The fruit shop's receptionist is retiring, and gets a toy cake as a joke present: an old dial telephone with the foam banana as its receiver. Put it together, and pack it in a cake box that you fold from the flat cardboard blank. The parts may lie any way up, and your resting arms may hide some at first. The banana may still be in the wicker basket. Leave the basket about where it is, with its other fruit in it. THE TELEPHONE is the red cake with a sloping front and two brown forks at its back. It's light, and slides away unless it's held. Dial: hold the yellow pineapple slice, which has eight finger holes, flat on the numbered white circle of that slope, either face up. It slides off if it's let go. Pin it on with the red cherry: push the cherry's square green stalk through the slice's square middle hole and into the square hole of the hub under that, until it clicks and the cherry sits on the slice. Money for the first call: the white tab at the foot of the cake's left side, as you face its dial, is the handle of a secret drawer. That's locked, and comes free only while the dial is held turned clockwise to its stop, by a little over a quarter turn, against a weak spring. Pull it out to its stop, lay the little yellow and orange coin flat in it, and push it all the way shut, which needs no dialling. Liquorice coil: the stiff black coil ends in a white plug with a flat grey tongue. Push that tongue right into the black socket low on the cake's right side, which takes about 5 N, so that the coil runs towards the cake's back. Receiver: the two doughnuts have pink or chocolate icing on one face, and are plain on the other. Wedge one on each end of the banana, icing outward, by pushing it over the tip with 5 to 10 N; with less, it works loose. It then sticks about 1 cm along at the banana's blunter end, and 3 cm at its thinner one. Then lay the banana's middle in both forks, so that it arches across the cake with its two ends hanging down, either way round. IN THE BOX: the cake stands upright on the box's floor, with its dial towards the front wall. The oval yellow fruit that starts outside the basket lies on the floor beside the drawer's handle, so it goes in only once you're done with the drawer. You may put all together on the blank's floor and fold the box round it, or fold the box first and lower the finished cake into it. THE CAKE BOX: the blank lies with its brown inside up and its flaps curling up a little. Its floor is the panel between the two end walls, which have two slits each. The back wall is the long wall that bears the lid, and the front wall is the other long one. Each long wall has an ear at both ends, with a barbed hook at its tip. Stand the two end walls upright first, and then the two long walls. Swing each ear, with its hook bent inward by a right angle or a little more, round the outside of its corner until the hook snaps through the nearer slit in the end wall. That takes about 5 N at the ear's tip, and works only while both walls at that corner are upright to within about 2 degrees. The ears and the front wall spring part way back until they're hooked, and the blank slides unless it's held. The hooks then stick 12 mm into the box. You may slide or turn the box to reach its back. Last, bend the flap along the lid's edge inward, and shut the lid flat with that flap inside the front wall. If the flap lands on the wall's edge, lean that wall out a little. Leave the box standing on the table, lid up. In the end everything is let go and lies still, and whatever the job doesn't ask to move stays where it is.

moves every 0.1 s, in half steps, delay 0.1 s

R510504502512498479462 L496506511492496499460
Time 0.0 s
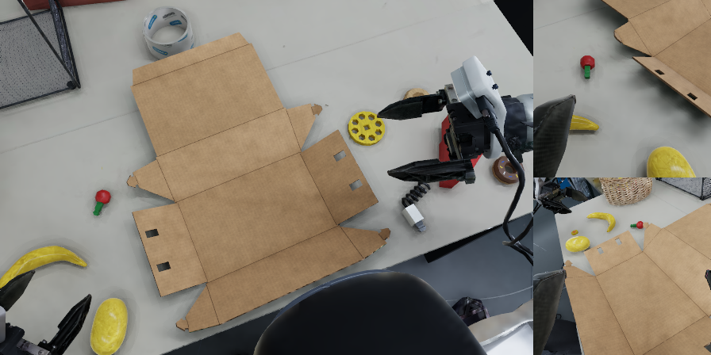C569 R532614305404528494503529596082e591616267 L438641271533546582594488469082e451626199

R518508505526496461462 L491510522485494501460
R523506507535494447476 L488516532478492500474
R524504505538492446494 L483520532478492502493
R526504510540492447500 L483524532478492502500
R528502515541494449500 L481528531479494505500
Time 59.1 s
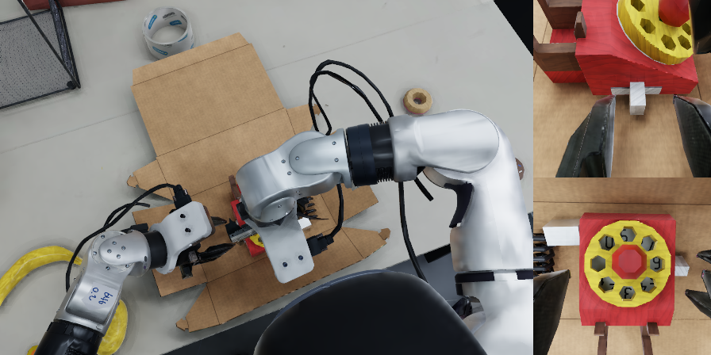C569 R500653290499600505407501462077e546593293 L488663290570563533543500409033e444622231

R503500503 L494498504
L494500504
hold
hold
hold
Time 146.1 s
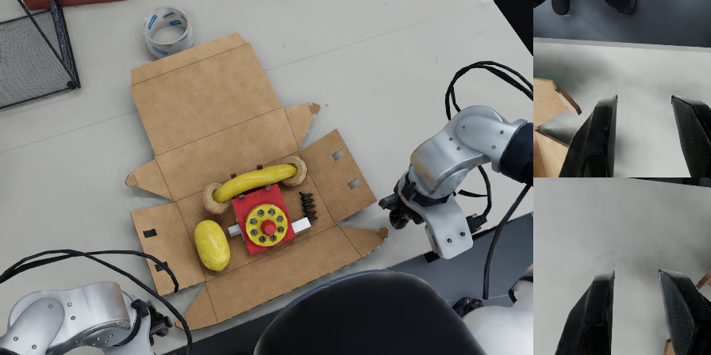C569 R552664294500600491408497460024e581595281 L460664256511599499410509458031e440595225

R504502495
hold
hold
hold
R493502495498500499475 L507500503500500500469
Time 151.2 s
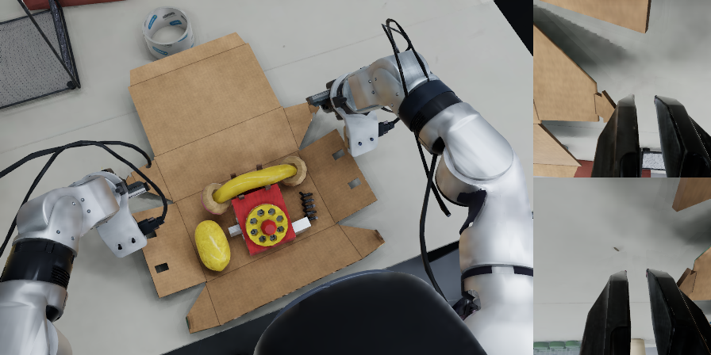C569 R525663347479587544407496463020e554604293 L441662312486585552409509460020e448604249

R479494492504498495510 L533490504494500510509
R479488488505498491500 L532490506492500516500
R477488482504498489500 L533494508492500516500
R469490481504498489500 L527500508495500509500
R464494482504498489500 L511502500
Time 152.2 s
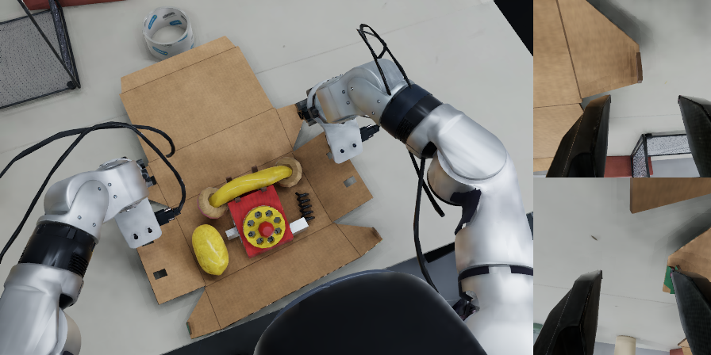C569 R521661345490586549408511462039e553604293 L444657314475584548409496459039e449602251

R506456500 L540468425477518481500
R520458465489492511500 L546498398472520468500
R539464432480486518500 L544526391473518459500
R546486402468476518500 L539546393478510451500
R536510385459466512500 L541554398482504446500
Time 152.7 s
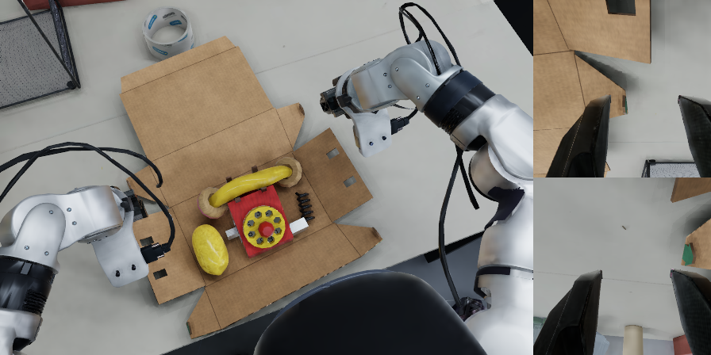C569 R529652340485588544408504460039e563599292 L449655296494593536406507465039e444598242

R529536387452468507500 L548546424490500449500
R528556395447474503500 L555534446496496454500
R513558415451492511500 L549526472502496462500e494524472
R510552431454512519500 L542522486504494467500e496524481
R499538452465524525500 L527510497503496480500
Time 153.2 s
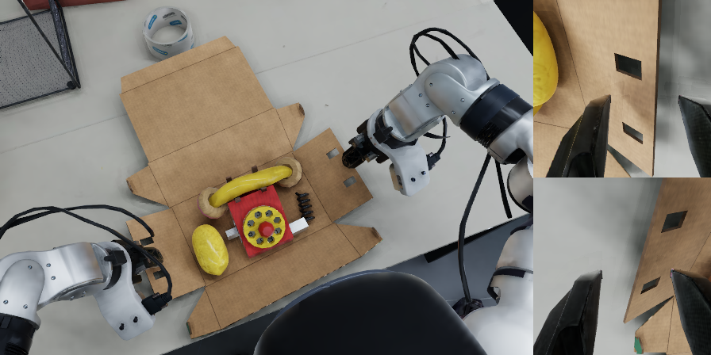C569 R535661318473596508416481448039e571599289 L458665282525592530414535462039e440601232

R490526464471526525500 L512502502504498491500
R490512481485516516500 L505502498
R493502491492508510500 L504504495
R498500495496504505500 L503504493
R500500496 L503506493
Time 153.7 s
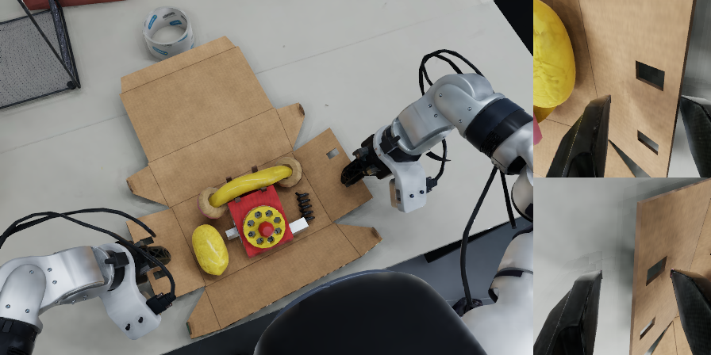C569 R534665313463593498414465462039e573602287 L460665282530590533417541462039e440603231

R500502496 L502504494
R500502496
R500500496
hold
hold
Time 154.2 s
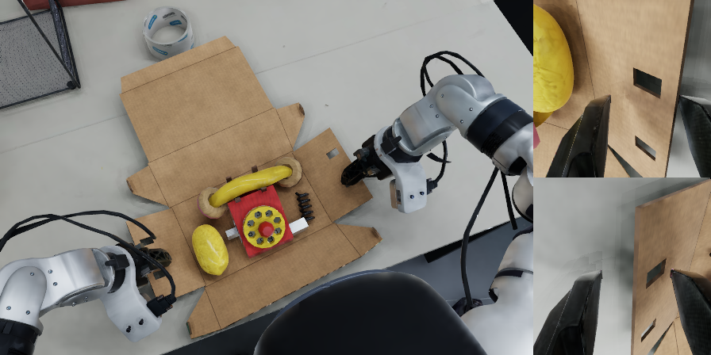C569 R534665312462593498414464464039e573603287 L460665282530590532417542462039e440603231

hold
hold
R490498498500496500500 L508494495498496499500
R478494496500494500500 L517490489498490499500
R469484492501492498500 L527474497496492505500
R465472491503494497500 L534462507495496509500
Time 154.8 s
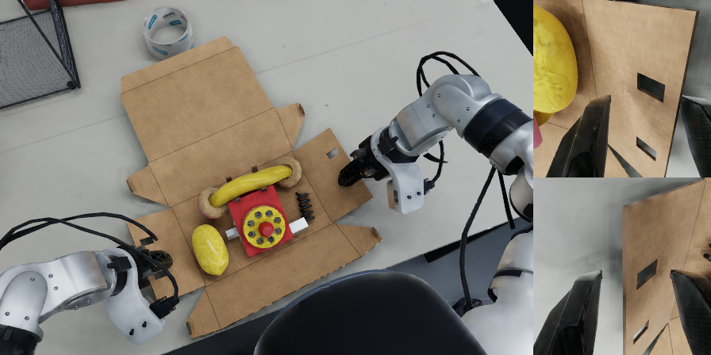C569 R532664312462593497415464463039e573602288 L461664281528590532418541459039e440602230

R462464483508496486500 L541458516490500520500
R455458476510498478500 L549460519486500525500
R441456469513498473500 L556470522484500526500
R435466464511498472500 L560476521484498524500
R434480460507498477500 L555488519487498517500
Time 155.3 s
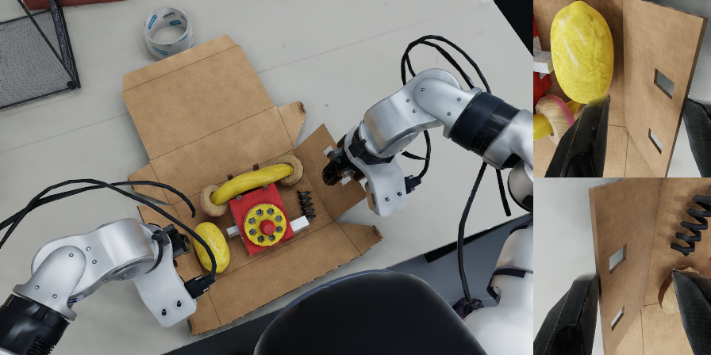C569 R526657310480598507410484459040e570598289 L468656285510596525413520456040e442600237

R440490462504500484500 L547494516492498510500
R454496469500500494500 L537498514
R462498477 L532498512
R474498484 L521498508
R480498486497496503500 L517498506
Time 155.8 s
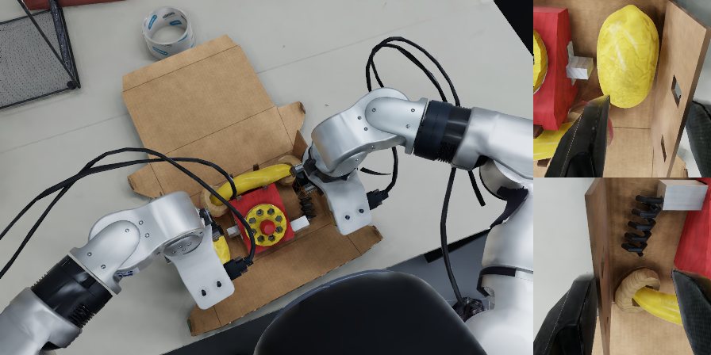C569 R517655306490599511409495460040e563597292 L476655287502598520412511454040e446601246

R494500493500494500500 L498488499498504506500
R504502500501494498500 L487482495495504513500
R506502502501494496500 L483480494495504513500
R510502506504496495500 L483482494495502509500
R511502511504498495500 L487480495e500470496
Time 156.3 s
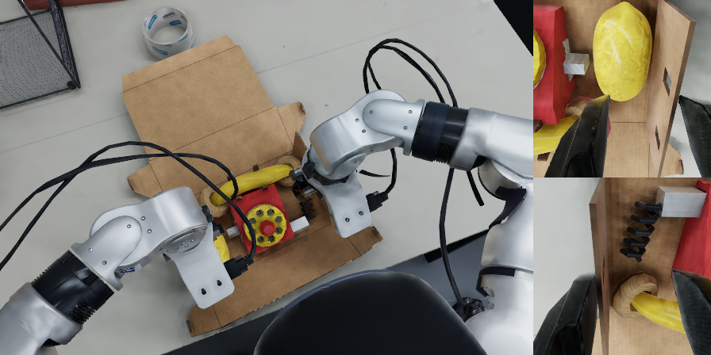C569 R517656305491599509409496458040e563597292 L474653287498598518411506454040e446599247

R511500511506498496500 L490478498e500468494
R509500510504500495500 L491482496
R507500509504500495500 L492490493
R507500509504498495500 L493486497
R507500509 L492484499
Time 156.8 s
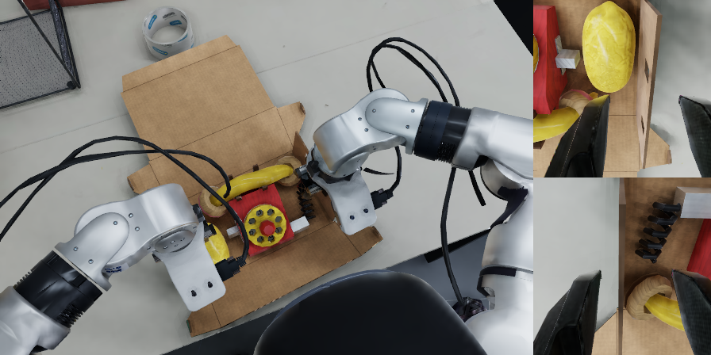C569 R520656306494599511409499459040e563597292 L472649285497599517411505454040e446595245

R505500508 L494486500e501476496
R502500507 L497490503e503478497
R500498504
hold
hold
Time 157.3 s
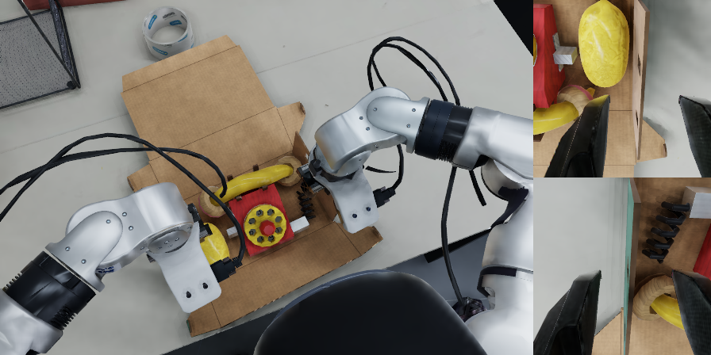C569 R521657307495599511409500458040e563597292 L471647285496599517411504455040e446592245

hold
hold
hold
hold
hold
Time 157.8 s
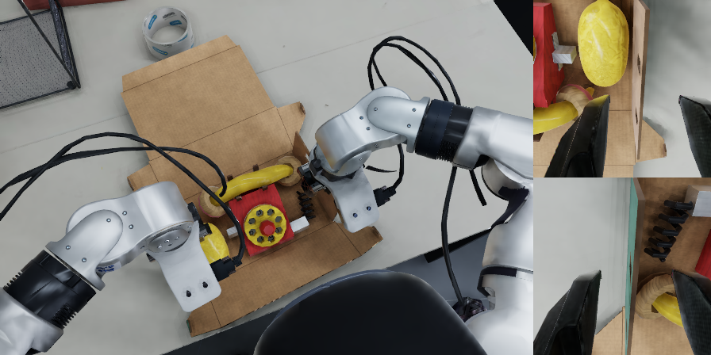C569 R521656307495599512409501458040e563597292 L471647285496599517411504455040e446592245

hold
R498500499501500498460 L500500500502500501514
R498500499501500498460 L500500500502500501514
R500500500500500500474 L500500500502500501508
R500500500500500500494
hold
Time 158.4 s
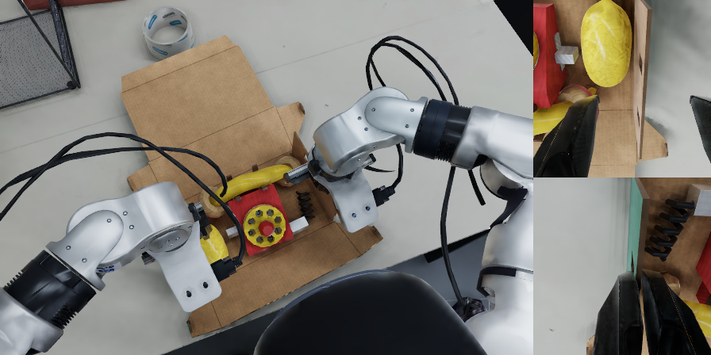C569 R521656307496599513410502457002e563597292 L471647285496599517411504455053e446592245

hold
hold
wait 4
R500500500500496500498 L496472509507484488500
R501502498500492500498 L494444517513470473500
R500500500500486500498 L477438536520462460500
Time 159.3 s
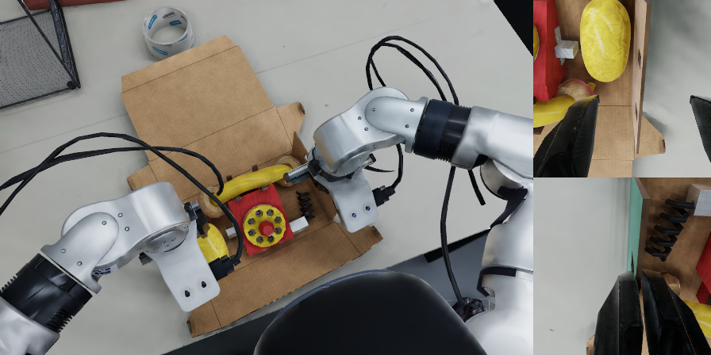C569 R521656307496599513410502457002e563597292 L470645286498598519413508451053e445592243

R500500500500480500498 L466448555523462457500
R500500500500478500498 L445480571525464456500
R501500498501476498498 L432506577528466455500
R503500499501476498498 L424532576530468456500
R502500501501476498498 L423546573535470460500
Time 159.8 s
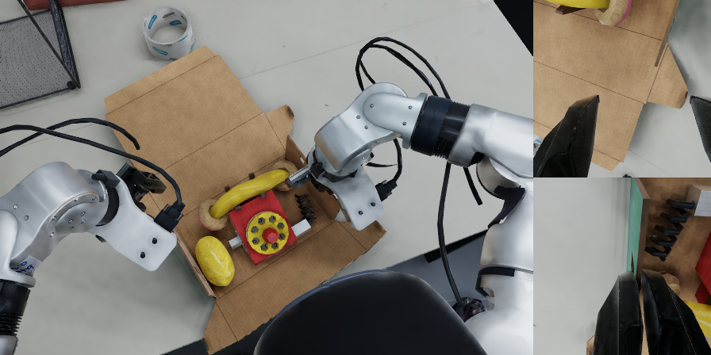C569 R520656307493599511416501445002e562597292 L459640298520590539439542433053e443594239

R502500501501480498498 L430556559534468462500
R502500501501484498498 L436558548534466462500
R504500501501490498498 L452550535532464461500
L464542527533462459500
R504500501 L479528522531460458500
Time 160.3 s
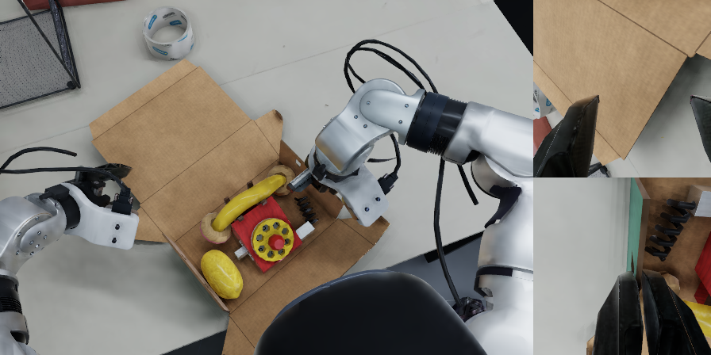C569 R520656306492599510423500436002e561597292 L447655309532570564474571435053e444606243

L492518521529460458500
L497500518520472471500
L501490513512488485500
L497490507506496496500
L497494503
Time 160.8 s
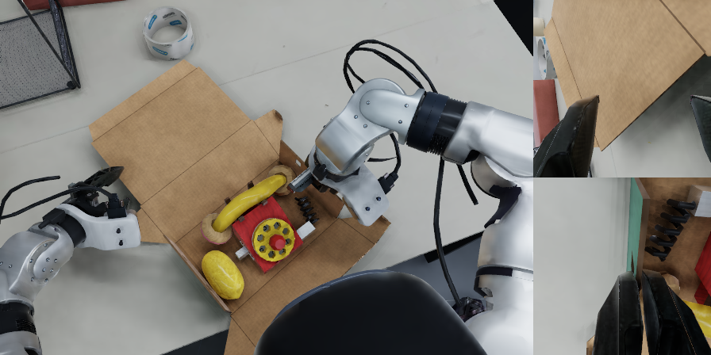C569 R520656306492599510424500435002e561597292 L446659312530554579502582443053e444613240

L497496501
hold
hold
hold
hold
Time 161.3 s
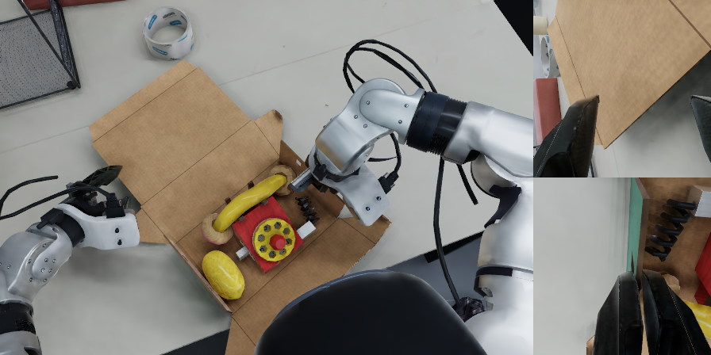C569 R520656306492599510424501435002e561597292 L446658312530553579503583444053e444613240

hold
hold
L508506507
L513512516
L518518526
L518520531
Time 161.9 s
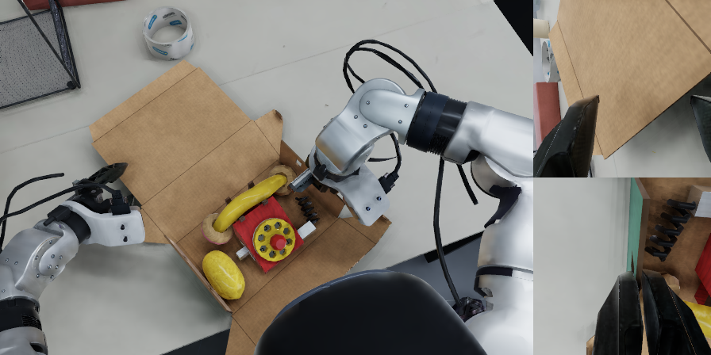C569 R520656306492599510424501435002e561597292 L448659314531552580504583444053e445614241

L514510525500500504500
L509502516502502507500
L508486507503510510500
L510476502506514513500
L521456491512528520500
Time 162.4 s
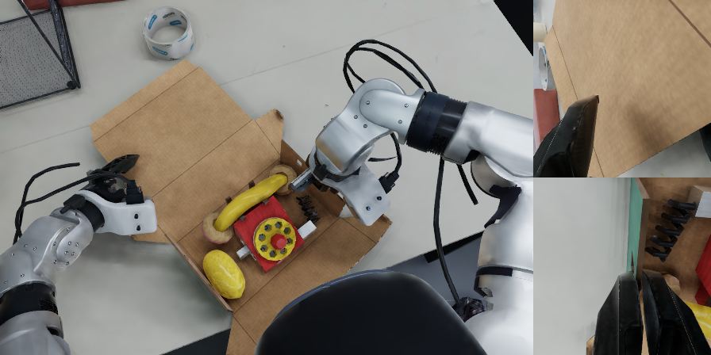C569 R521656307493599511424501435002e561597292 L450661317531553579500583445054e447615244

L528442483516538525500
L540438475519544529500
L545444466520546527500
L553452458520546525500
L558456456520546525500
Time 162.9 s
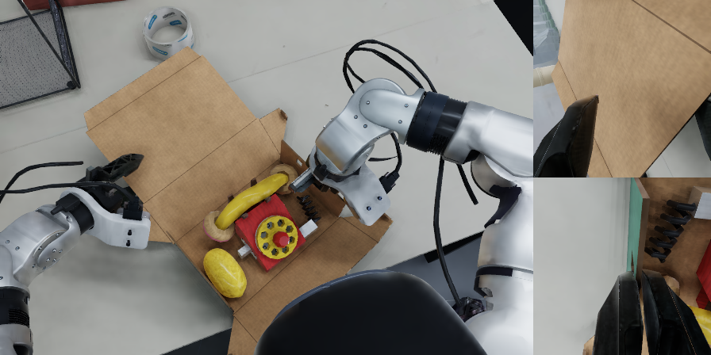C569 R521656307493599511424502435002e561597292 L455649313540551576471586458054e443607239

L561460453523546524500
L564466452524546522500
L558476454521540519500
L553484456518536514500
L547492460515530510500
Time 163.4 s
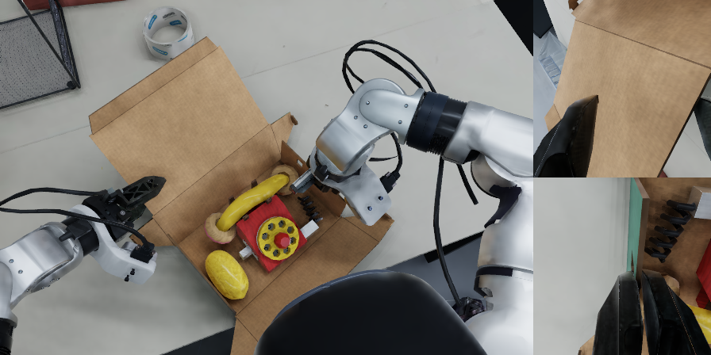C569 R521656306493599511425502434002e561597292 L463642303552549570447583481054e440601231

L544494463513528509500
L535496475509520505500
L527496487504514500500
L521496495501510496500
L519496495501508496500
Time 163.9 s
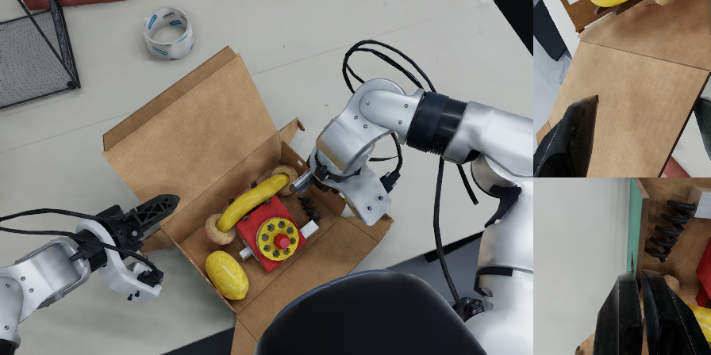C569 R521656307494599511425502434003e561597292 L468641299556548568440580493054e440599227

L519496496501508496500
L517496496501506496500
L514496497501506496500
L511496498
L507498498
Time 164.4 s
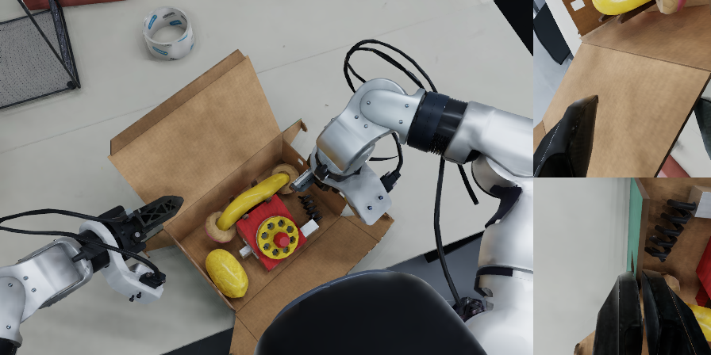C569 R521656307494599511424503435003e561597292 L469641298558547566441580494054e440599227

L504500500
hold
hold
hold
hold
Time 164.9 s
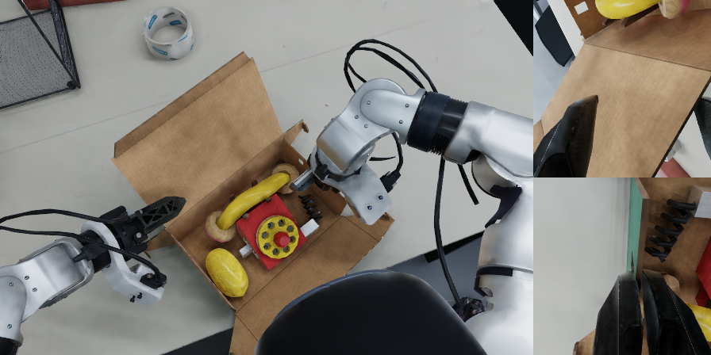C569 R521656307494599512424503435002e561597292 L470641298559547566441581495054e440600227

hold
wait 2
R499500497499500502540
R499500497500500500540
R503500499501498498540 L495500502
R508500501501498496525 L483502504498494506500
